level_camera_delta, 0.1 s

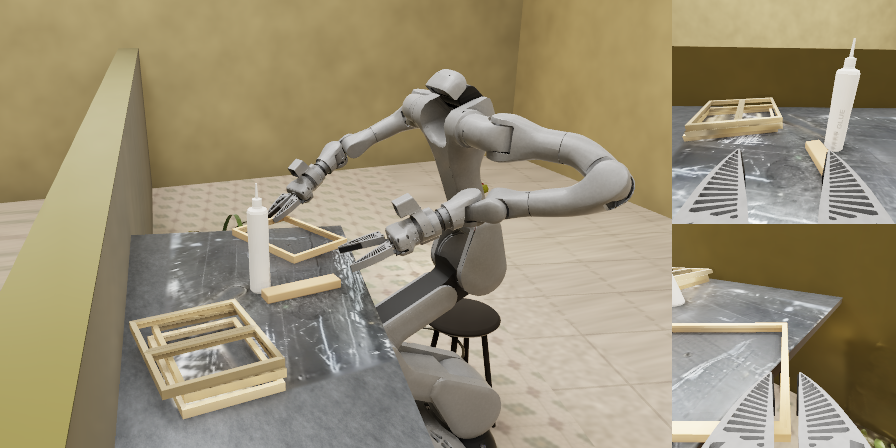R -214 754 2135, -63 50 -59, -68 0 73, 31. L 32 643 1517, -92 32 -23, -24 0 97, 106. Camera 780, 0 34 94, 100 0 0

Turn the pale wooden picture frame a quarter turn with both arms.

R500508500500500500499 L481503530500508501494
